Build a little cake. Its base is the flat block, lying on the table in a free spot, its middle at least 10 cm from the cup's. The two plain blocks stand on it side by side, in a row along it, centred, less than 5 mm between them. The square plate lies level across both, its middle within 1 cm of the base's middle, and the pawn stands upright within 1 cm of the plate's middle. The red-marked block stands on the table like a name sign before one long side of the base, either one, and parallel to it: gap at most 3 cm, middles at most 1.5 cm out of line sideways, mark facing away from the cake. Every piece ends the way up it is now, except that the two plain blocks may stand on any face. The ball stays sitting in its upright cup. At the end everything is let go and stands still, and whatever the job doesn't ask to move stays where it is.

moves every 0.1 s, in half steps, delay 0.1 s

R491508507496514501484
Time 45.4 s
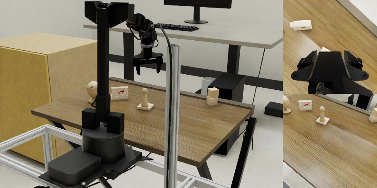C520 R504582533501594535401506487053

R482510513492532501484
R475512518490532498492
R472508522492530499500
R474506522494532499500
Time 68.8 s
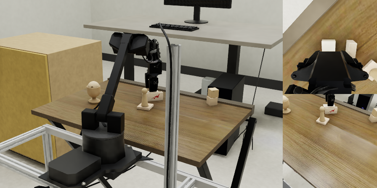C520 R509606559500600501476499597041

R554470479502502488500
R565470474504504488500
R572480467502504488500
R561486472500502490500
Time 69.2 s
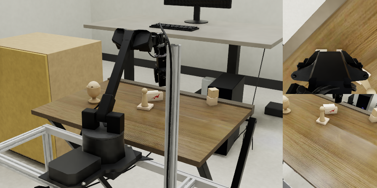C520 R519600555506600503477499597041

R561484474502502490500
R568486471502504488500
R566486468502504488500
R570486467502504488500
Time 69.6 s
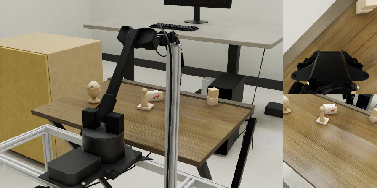C520 R531598551513599504478499597041

R570484469500502486500
R570486467500502486500
R572484469502502486500
R570486471502502488500
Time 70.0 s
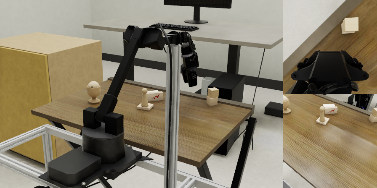C520 R544597545521598505478500598041

R563490472502504488500
R548490482502504490500
R537492486501500494500
R533494487501500494500
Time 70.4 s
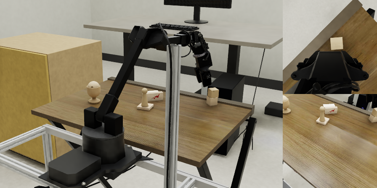C520 R555595541526596506479499598041

R529498487
R526498488
R522498491499500496500
R520498491
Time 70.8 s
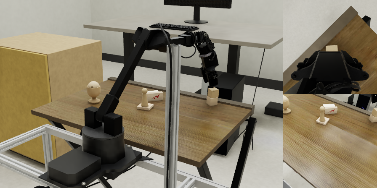C520 R560595539528596507479499598041

R515498492
R511498494
R507502495
R503506496498502498500
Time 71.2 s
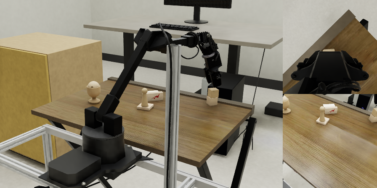C520 R562595538529595507479499598041

R501510496498504500500
R500506498
R500504498
hold
